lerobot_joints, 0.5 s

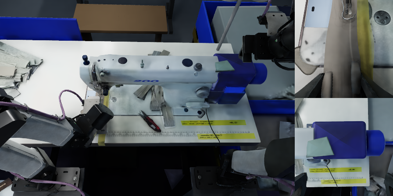R joints -14 75 91 -79 -5 -12, 276 -337 318, 47 -2 -88, -1 -100 2, 90. L joints -48 84 14 10 -30 -42, 225 161 15, 66 1 -75, 3 -100 1, 39. Camera -134 -1 758, 52 -4 -85, -2 -100 4
{"right_j1.pos": -13.8, "right_j2.pos": 75.0, "right_j3.pos": 91.4, "right_j4.pos": -79.0, "right_j5.pos": -5.1, "right_j6.pos": -12.0, "right_grip.pos": 100, "left_j1.pos": -48.1, "left_j2.pos": 83.6, "left_j3.pos": 14.0, "left_j4.pos": 9.7, "left_j5.pos": -30.1, "left_j6.pos": -41.5, "left_grip.pos": 44}

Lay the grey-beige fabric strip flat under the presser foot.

{"right_j1.pos": -13.8, "right_j2.pos": 75.0, "right_j3.pos": 91.4, "right_j4.pos": -79.0, "right_j5.pos": -5.1, "right_j6.pos": -12.0, "right_grip.pos": 100, "left_j1.pos": -50.5, "left_j2.pos": 85.1, "left_j3.pos": 16.0, "left_j4.pos": 7.5, "left_j5.pos": -32.0, "left_j6.pos": -43.6, "left_grip.pos": 38}
